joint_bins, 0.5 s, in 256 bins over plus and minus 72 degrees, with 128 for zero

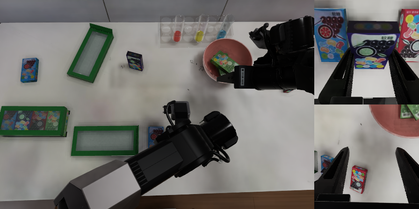R joints 14 113 -92 40 18 14, 403 -182 136, 34 41 -85, 14 -91 -39, 61. L joints -61 140 -127 69 15 -59, 257 -42 50, 23 0 -97, -2 -100 0, 45. Camera 183 14 622, 30 -1 -95, -2 -100 0

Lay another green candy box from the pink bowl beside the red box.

119 151 87 144 128 59 154 128 129 126 129 128 128 104
